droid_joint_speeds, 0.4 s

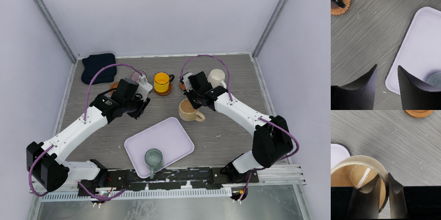R joints 31 85 63 -31 5 -6, 322 -134 136, 56 23 -80, 53 -84 13, 10. L joints -38 73 64 -41 -2 6, 263 115 187, 53 -37 -77, -65 -75 -9, 34. Camera -174 -5 954, 49 1 -87, -3 -100 -2

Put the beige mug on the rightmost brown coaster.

[-0.33, 0.72, 0.83, -0.13, -0.01, -0.02, 1.00, -1.10, -0.26, -0.08, -0.49, -0.56, -0.81, 0.62]
